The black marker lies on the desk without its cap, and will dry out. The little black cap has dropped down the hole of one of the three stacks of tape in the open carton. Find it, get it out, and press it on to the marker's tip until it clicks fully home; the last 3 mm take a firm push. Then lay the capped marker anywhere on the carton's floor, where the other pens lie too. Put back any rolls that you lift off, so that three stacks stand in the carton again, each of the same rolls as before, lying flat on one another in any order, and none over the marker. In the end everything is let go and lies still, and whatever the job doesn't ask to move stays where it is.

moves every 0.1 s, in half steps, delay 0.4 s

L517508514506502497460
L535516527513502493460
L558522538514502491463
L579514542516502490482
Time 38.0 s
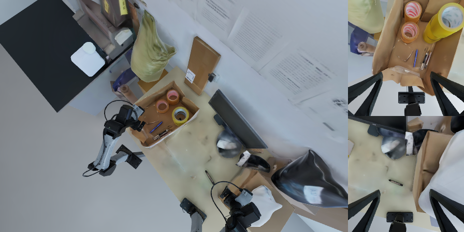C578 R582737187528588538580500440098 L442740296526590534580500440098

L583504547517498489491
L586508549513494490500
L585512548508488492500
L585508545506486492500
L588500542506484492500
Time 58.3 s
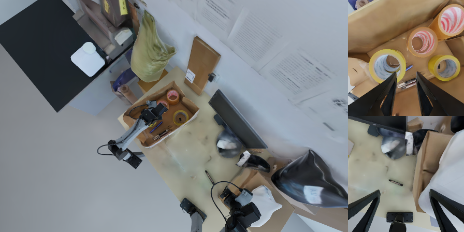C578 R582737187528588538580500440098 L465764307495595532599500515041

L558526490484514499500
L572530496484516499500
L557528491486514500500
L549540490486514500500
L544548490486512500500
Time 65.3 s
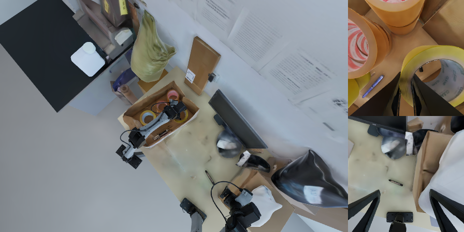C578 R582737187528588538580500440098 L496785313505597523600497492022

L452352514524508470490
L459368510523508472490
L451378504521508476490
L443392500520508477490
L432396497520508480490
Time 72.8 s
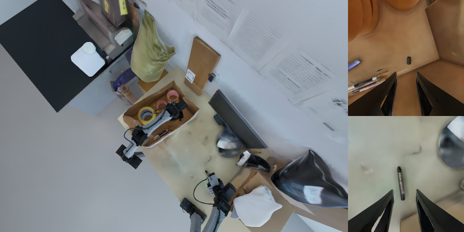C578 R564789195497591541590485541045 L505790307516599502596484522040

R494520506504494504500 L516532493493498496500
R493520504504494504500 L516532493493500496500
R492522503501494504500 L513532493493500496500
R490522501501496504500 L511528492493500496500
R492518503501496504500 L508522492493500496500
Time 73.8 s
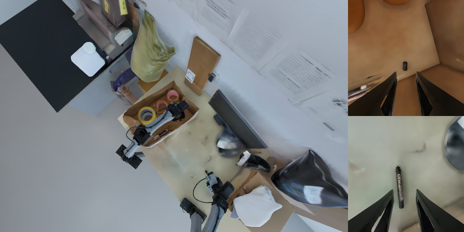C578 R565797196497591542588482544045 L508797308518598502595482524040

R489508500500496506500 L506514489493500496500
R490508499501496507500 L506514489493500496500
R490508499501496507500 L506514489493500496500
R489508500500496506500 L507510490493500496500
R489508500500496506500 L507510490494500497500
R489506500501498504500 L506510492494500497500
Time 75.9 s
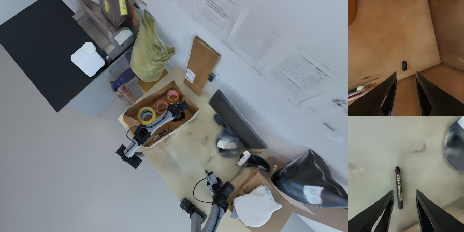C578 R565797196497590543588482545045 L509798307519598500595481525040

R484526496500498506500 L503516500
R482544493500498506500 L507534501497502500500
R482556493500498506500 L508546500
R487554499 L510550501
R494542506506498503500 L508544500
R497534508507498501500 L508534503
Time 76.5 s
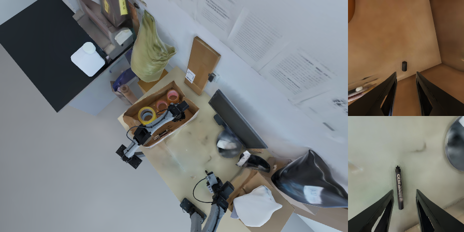C578 R565799196497591542588483545045 L509800307519598499595481525040

R499524510506498500488 L508520503501502496493
R499516510506498500488 L507514501500502497492
R497510508504498501488 L506514503500502497489
R494510506503498503493 L506514503500502497493
R493512501501498504489 L506516503501502499490
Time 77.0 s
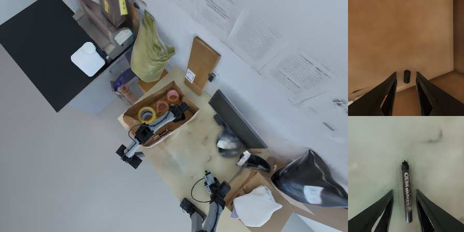C578 R563808194495591541588485545045 L510808307518598497595483525040

R490512499501498504492 L504518501501502499493
R489512497500498506476 L503516503501502499476
R489512497499498504479 L503516503500502500479
R489512494499500504487 L501512501500502500487
R489510494499500504487 L501510501500502500487
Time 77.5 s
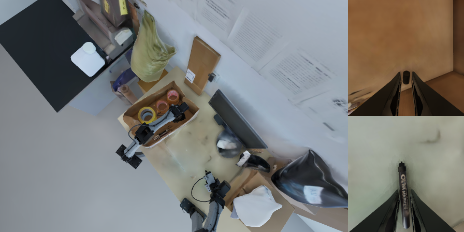C578 R564809195496590543588482545022 L510809307519598498595482525023

R489510494499498504487 L501512501500502500487
R492478494 L499494501
R494446494 L496478501
R487402496500508514490 L490450501501500499490
R479364499504518521490 L486422503503496497490
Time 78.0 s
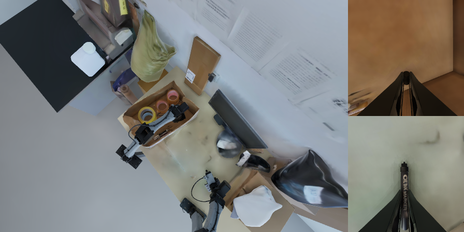C578 R564809196497590544588482545013 L510809307520598498595481525014

R452356500506524534490 L477390503503492494490
R424368494503528548490 L469358500504490493490
R397392496499526561490 L463334492507488487490
R411432493496518550490 L469354494507488487490
R407436500497518551490 L459360490507486487490
R404434506497518554490 L448380476503486492490
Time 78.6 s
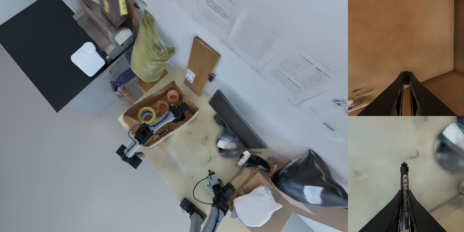C578 R564789198496587549591483538013 L509807306519598497595483526014

R393418520500518557490 L435384463500484494490
R394420524501516558490 L433384453501486493490
R397428521499516558490 L435384449501486490490
R419444513497514548490 L445406456503490492490
R421446514496510547490 L448418451501490493490
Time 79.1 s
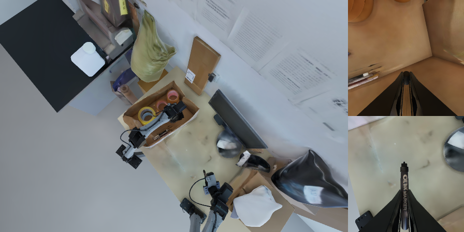C578 R549776200478584549596509528013 L506786304526597502592475530014

R421444517493508547490 L446424443500492492490
R429448517496506541490 L450434448500492494490
R428450521492506542490 L452426438501496490490
R425454524487504547490 L453424431501496490490
R435456526490502541490 L456436436501498493490
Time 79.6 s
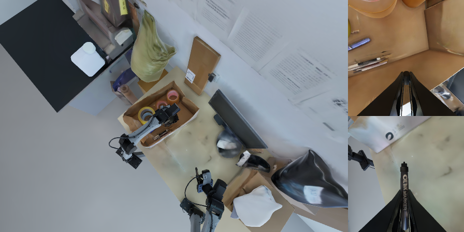C578 R533767205459576550591535521013 L498772297530595505588470536014

R432454531490502541490 L453434434503498492490
R429450534489502542490 L449440429500498492490
R434452533492500537490 L449448435500500494490
R431450535490498538490 L449444432501500493490
R427450537489496540490 L446446427500502494490
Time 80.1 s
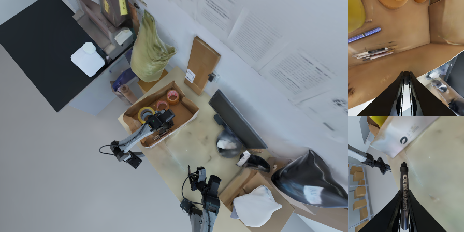C578 R521762208444569546582556516013 L491764286534594505586467538014

R434452535490496535490 L450456434
R431452538487494535490 L449456432499504496490
R425450541486492537490 L446460429499506496490
R427450540487492533490 L446464432499506496490
R424454540487490533490 L450478439499506499490
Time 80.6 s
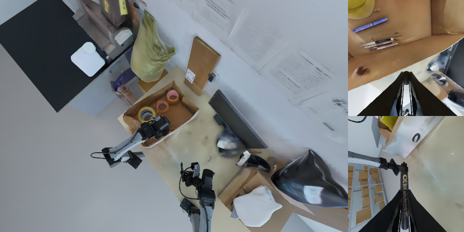C578 R508757213430561538568572510013 L485757274537593505585464537014

R424452543489490531490 L456494451499506499490
R421454545490488530490 L462508459
R438460537493490524490 L469502469500504500490
R455472537497492520490 L480488483
R468480538501494516490 L486478492503500494490
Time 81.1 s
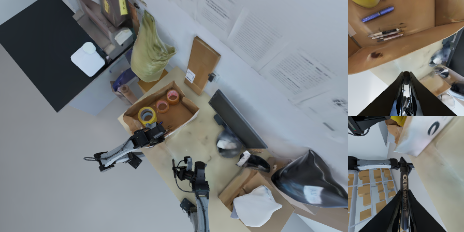C578 R495753219420552528555583503013 L479753263539592502586463534014

R472488540504494513490 L489478494503500494490
R473490535506494511490 L487478493503500494490
R476486530507494510490 L489478494503500494490
R479482527507494510490 L489478494503500494490
R480480525508494508490 L489478494503500494490
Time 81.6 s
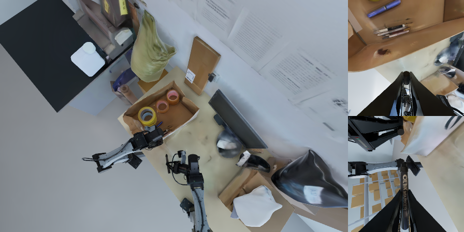C578 R486752226414546522547588499013 L476757259536593499588466533014

R479482524508494508490 L487478493503500494490
R479484521506492508490 L489478494503500494490
R479486521506492508490 L489480494503500494490
R483484517506494508490 L489482494
R484482510507494507490 L489484494
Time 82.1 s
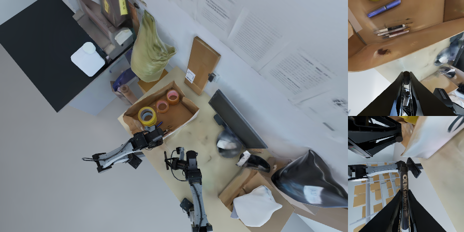C578 R484754231413544521545589499013 L476757259536593499588466533014

R486480506507494507490 L489484494
R487482504507494507490 L489484494
R489482506506494506490 L490484496
R489482506506496506490 L490484496
R489482506506496506490 L490484496
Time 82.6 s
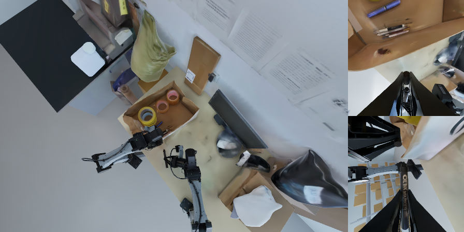C578 R483755233412544520544590499013 L476756259537593500588466533014

R487482504506496506490 L490486496
R489482503506494506490 L490484496
R489484503506494506490 L490486496
R489484503506494506490 L490490496
R489484503506494506490 L492490497
R489484503506494506490 L492490497
R489484503506494506490 L492490497
R490484504506496506490 L492490497
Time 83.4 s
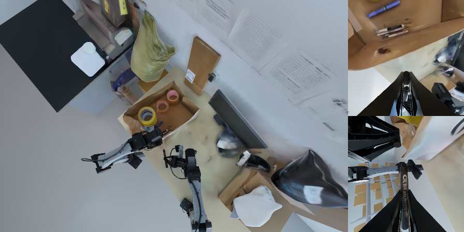C578 R482754233412543521544590500013 L476755259538593500587465533014

R493488504504498504490 L492490497
R497494503 L493490496
R499496501 L494494497
L497496500
hold
hold
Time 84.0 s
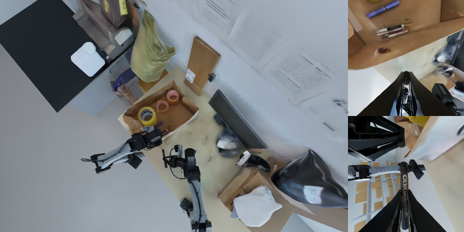C578 R481753234411541520542591502013 L475755259538592501587464533014

hold
L504500496500504500490
L508500492
L513500487500508503490
L514502486500508503490
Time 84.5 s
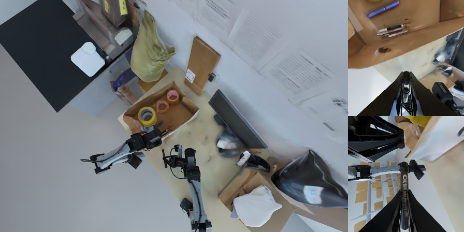C578 R481752234411540520542591503013 L475754259539592501587463533014

L514502489500508503490
L513504490500506503490
L511504492500506503490
L511504492
L511504492500506503490
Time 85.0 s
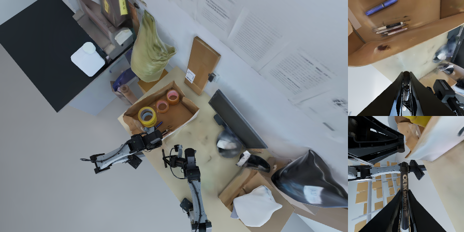C578 R481752234411540520542591502013 L476754256539592500588463530014

L511504492500506503490
R503502503 L511502489501508501490
R504504504 L511502486501508501490
R506504506 L511502486501508501490
R506504506 L511502486501508501490
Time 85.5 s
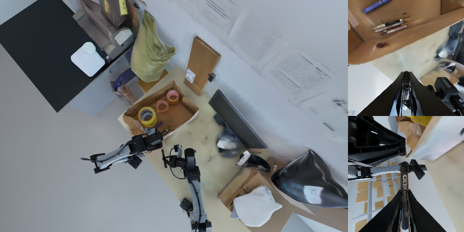C578 R481752233410540519541591503013 L476754254539592498589463528014

R506504506 L508504492
R506504506 L507504496
R506504506 L504504501
R506504506 L504504501
R506504506 L504504501
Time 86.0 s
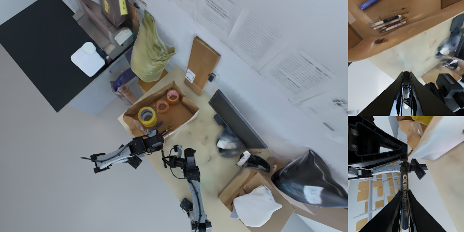C578 R480752233410539518540592503013 L477754251539592497590463524014

R506504506 L506504503
R506504506 L504504504
R504504504 L506504503
R504504504 L506504503
R503504503 L506504503
R503504503 L506504503
R503504503 L506504503
R503504503 L504504501
R503504503 L503504503
L503502503
hold
R500500506 L501498496
R497500508 L499496490500498500490
R500500514501502499490 L501494484497500500490
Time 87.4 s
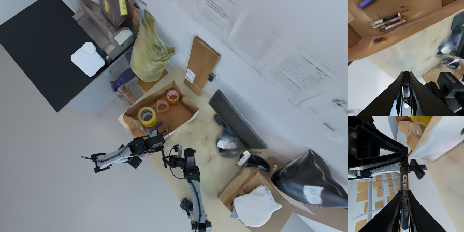C578 R480752233410540519541591503013 L478754251539592496590463523014

R501500518504504499490 L501494484496500499490
R506500525506506497490 L501494479492502497490
R506500531510508496490 L503494472489504497490
R509500542516510493490 L504492456482508496490
R513498552520512491490 L506488443476512493490
R517496565527514490490 L507486428469516492490
R521494578533518487490 L507482411462522490490
R526492590538522484490 L507476394453526490490
R531490605544526482490 L506472378446530489490
R531490602542526483490 L506474381446530489490
R531490602542526483490 L506474381446528489490
R531490602542526483490 L507472383446528489490
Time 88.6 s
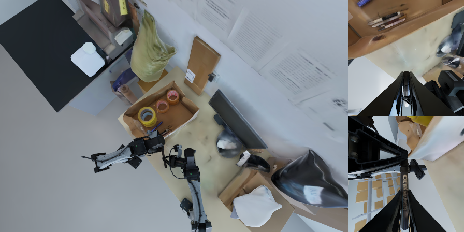C578 R480752234410540519541591503013 L478754250539592495590463522014

R531490602542526483490 L507472383446528489490
R523492582534520486490 L504480408459522490490
R516496561524514490490 L506486435470516493490
R516496561524514490490 L504486434470516493490
R511498545517510494490 L503490452479510496490
R506498531510508496490 L503492469486506497490
R503500523506504497490 L501494482492502497490
R503500520506504497490 L501496484493502499490
R499498513503502500490 L499496493497500500490
R499498507500500500490 L499496501500496500490
R497500503497500500490 L497498506503496500490
R496500499494500503490 L496498513506494500490
R496500493492498503490 L496498518507492501490
R496500490490498504490 L494500523510490501490
R494500486489496506490 L494500528513490504490
R494500486487496504490 L494500528513490504490
R494500486487496504490 L493500527513490504490
R494500486487496504490 L493500527511490503490
R496502484487496504490 L493502527511490503490
R496500484487496504490 L493502527511490503490
R496502484487496504490 L493502524511490503490
R494500486489496506490 L493502524513490504490
R494500486490496504490 L492502523513490504490
R494500486490496504490 L492502525513490504490
R496502484489496506490 L490502527513490504490
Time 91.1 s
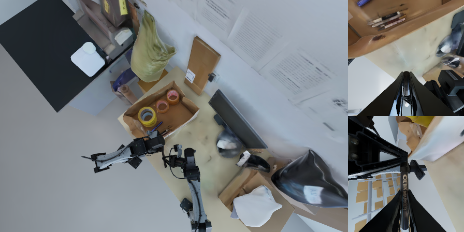C578 R480752234410540519541591503013 L478753250539592496590463522014

R496502484487496504490 L490502527513490504490
R496502484489496506490 L492502525513490504490
R496502484489496506490 L492502525513490504490
R496502484489496506490 L492502525513490504490
R496502484489496506490 L490502527513490504490
R496502484489496506490 L490502527513490504490
R494502486490496504490 L490502527513490504490
R494500486490496504490 L492502525513490504490
R494500486490496504490 L492502525513490504490
R494500486490496504490 L492502525511490503490
R494500486490496504490 L492502525511490503490
R494500486490496504490 L493502524511492503490
R496500487490496504490 L493502524511492503490
R496500487490496504490 L492502523511492503490
R494500486490496504490 L492502523511492503490
R496500487490498504490 L493502524511492503490
R496500487490498504490 L493502524511492503490
R496500487492498503490 L493502524511492503490
R499500493496498501490 L494498511506496503490
R500500500500500500490 L499496499500500500490
R500500500500500500532 L497496500
R501500499497500500532 L500496500
R501500499499500501524 L500496500
L501494499
L501494499
L503494497
R525488494500506500500 L503494497
R552476490500514500500 L503494497
